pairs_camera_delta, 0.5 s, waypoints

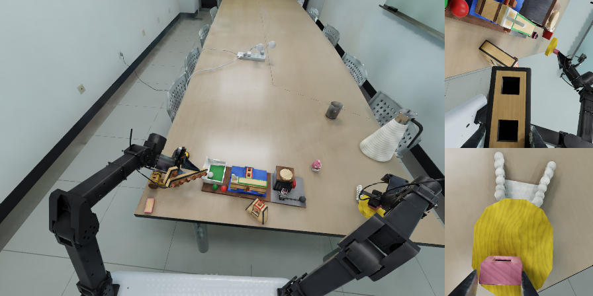R 589 213 737, 25 28 93, 84 40 -35, 31. L -105 96 749, 89 34 31, 45 -79 -42, 31. Camera 820, 2 -67 -74

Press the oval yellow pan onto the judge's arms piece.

R: position x=-39 y=-56 z=+17 rotation rx=-0.9 ry=-8.9 rz=-6.9 grip=-31 | L: position x=+1 y=-1 z=+5 rotation rx=+11.9 ry=-2.1 rz=+3.0 grip=-31
